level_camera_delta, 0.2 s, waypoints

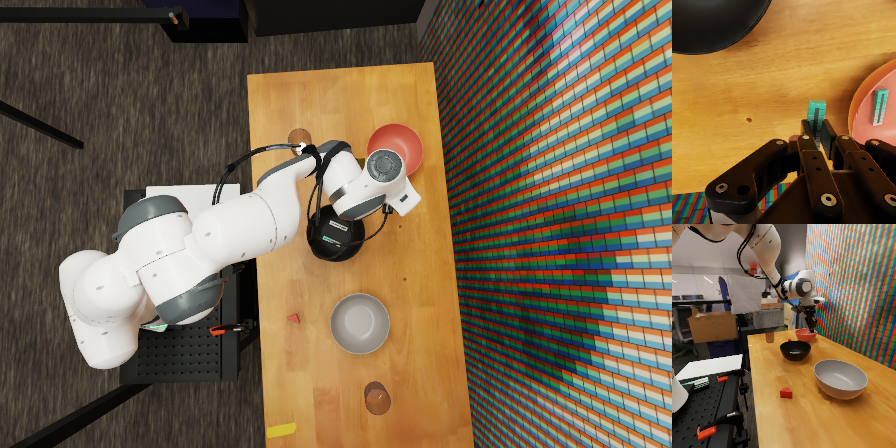R 155 1136 210, 16 99 2, 5 -3 100, 15. Camera 1246, 1 99 11, 100 -1 0

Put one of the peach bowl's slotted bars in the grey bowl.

R470490410500518501485
